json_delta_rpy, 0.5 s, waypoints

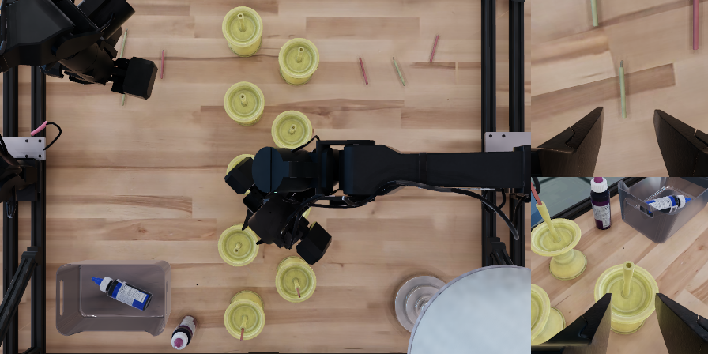R -94 14 144, -57 55 -61, 70 71 -1, 28. L 170 272 63, -7 -3 -100, -25 -97 4, 33. Camera -7 -5 852, 0 0 -100, 0 -100 0

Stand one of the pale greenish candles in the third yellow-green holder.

{"right": {"position": {"x": -0.1, "y": -0.1, "z": -0.1}, "grip": 0.37}, "left": {"position": {"x": 5.7, "y": 5.1, "z": -3.2}, "rotation": {"roll": 3.4, "pitch": 1.2, "yaw": 4.8}, "grip": 0.42}}
